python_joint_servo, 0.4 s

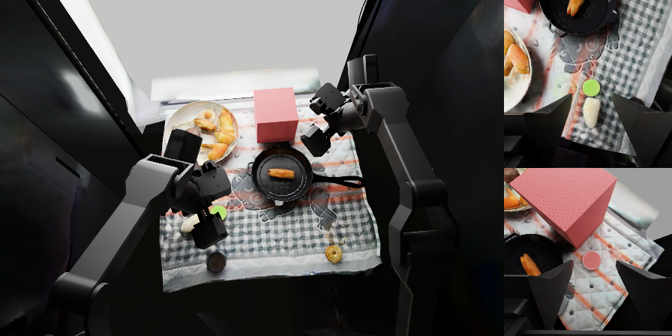R joints 0 136 123 -53 -19 -37, 554 -196 78, 37 32 -87, 66 -75 0, 66. L joints -19 111 87 -55 14 50, 372 77 75, 10 -28 -95, -94 -34 0, 61. Camera 150 -5 765, 41 -2 -91, -8 -100 -1
right.servo_j([0.000, 2.380, 2.141, -0.927, -0.332, -0.654])
right.gripper.move(0.066)
left.servo_j([-0.334, 1.946, 1.519, -0.953, 0.236, 0.869])
left.gripper.move(0.061)

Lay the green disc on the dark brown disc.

right.servo_j([0.000, 2.380, 2.143, -0.927, -0.331, -0.652])
left.servo_j([-0.360, 1.995, 1.496, -0.907, 0.212, 0.922])
